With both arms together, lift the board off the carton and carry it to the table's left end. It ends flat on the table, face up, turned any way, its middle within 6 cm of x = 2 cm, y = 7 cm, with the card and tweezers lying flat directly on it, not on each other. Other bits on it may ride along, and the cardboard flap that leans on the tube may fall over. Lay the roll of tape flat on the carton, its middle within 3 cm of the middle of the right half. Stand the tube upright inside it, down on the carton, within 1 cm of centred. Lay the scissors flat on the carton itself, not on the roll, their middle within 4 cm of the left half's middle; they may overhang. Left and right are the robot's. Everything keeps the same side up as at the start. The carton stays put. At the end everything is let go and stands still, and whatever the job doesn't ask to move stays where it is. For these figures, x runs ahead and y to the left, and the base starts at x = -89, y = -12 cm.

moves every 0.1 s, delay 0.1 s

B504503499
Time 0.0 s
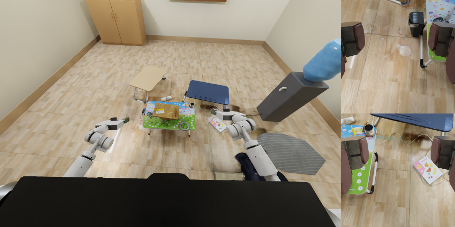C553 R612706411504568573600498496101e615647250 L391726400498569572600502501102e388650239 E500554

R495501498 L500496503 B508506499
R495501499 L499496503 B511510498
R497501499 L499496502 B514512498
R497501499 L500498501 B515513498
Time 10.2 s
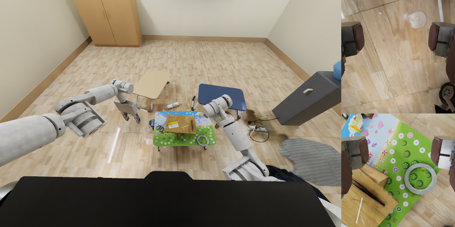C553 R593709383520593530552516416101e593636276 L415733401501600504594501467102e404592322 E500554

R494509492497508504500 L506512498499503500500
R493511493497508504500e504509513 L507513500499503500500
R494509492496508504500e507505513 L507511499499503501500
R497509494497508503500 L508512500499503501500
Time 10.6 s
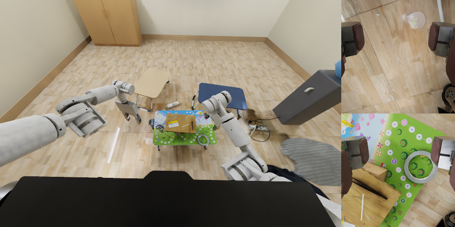C554 R592712378517596524543515411101e596637278 L421737397501600504594501465102e409594319 E500554

R495509493497508503500 L508511499499503500500
R493511493497508504500 L507513501499503500500
R494509492497508504500e506506510 L507512499499503500500
R493510493497508504500e508510511 L507513500499503500500
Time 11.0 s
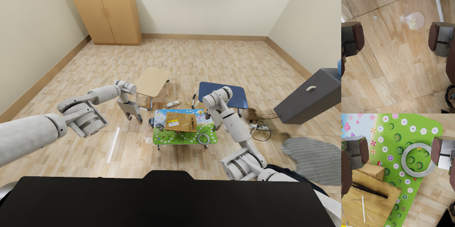C554 R589708376514597517529513405101e593631283 L423734401501600504592501460102e409591322 E500554

R497509493497508503500 L507511499499503500500
R495510493497508503500 L508512500500503500500
R494509491497508504500 L507511500500503501500
R493509492497508504500e506514511 L507512499499503501500e504516502
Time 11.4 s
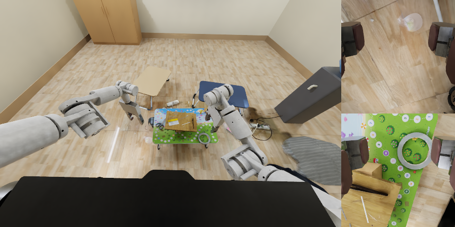C553 R583704377511599511517509402101e591626290 L422731404501600505590501457102e406588325 E500554

R494511493497508504500e509510510 L508513500499503500500
R497510494497508503500 L507512501500503500500
R495509492497508503500 L507511500500503500500
R494510492497508504500e504504504 L507513500500503500500
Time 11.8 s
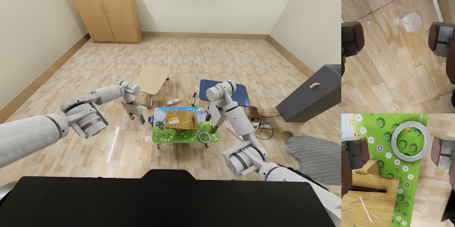C554 R583707369506600505503505400101e594629289 L427735400501600505588501452102e410592321 E500554

R494509491496508504500e506508506 L507512499499503500500
R496504491497506502500 L507510499499503500500
R493500491499504502500 L506510500
R492498490499503502500 L504508499499502501500
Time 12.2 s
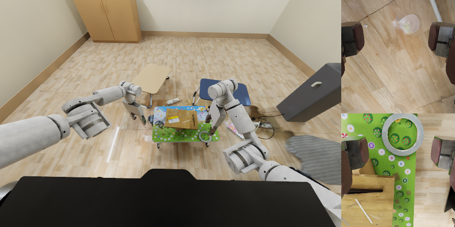C553 R583704366502600501493501400101e597627291 L434734402502600506586501448102e414592323 E500554

R492498490 L504508500
R492494490e506503499 L504506500499502500500
R492494491e508506502 L504506500
R496493492500501500500e503500498 L503506500501501500500e505499499
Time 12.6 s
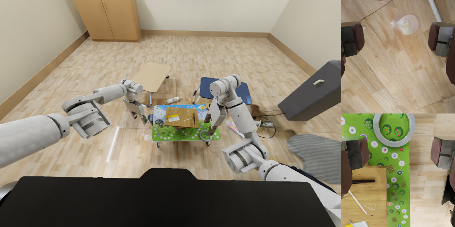C554 R576699363500600500494500400101e596629294 L432735401501600505585502448102e413593321 E500554

R496496495e502496497 L501504499
R496497496e503496497 L503504500501502500500
R496494493 L507505498501503499500
R497496496 L504503499
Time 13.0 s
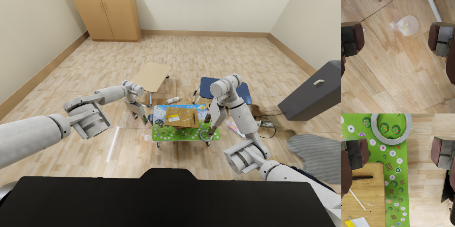C554 R574697361500600500493500400101e597628294 L434737400502600506584502446102e411595320 E500554

R499498499 L504498499502501498500
Re510490497 L506494499504500497500
Re512490498 L502496497505501497500e457531480
R503499499 L502496496503501498500e474522483
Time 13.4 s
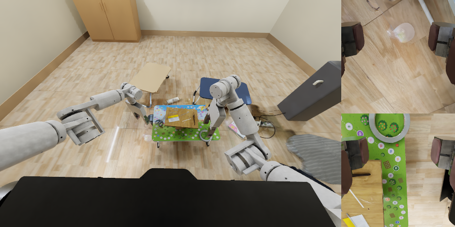C553 R571695358500600500491500400101e594626291 L434733402506599512582502443102e397600318 E500554

L502499497e491511492
L502497498502500498500
L502495499502500498500
Re510497501 L500497498502501499500e489508492
